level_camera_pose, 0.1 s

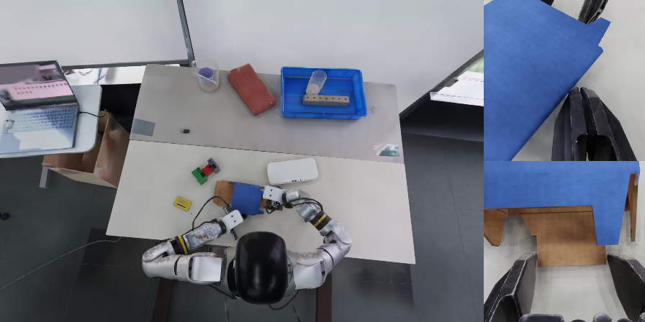R 115 1072 201, -56 82 10, 19 0 98, 53. L 25 1046 131, 74 53 41, 48 -1 -87, 0. Camera 1084, 1 95 32, 100 -1 0
R529768300444582510519500598053 L506761283574553541548499413000

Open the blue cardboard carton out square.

R529768300444582510519500598044 L506760285574552542549500413000
